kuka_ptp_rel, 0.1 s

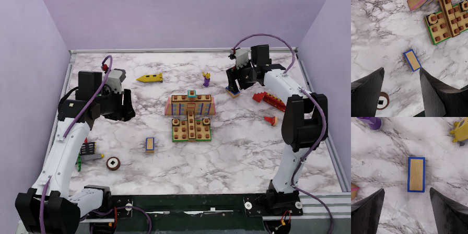R joints 6 113 86 -26 -18 -19, 482 -216 87, 54 36 -76, 52 -85 -3, 64. L joints -8 66 65 -47 21 2, 279 211 209, 57 -44 -70, -37 -89 26, 49. Camera -166 52 944, 50 -1 -87, -1 -100 0

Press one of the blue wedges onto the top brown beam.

R: PTP_REL {A1 0.05, A2 0.43, A3 -0.25, A4 0.64, A5 0.09, A6 0.06}
R: GRIP(65.3)
L: GRIP(49.6)
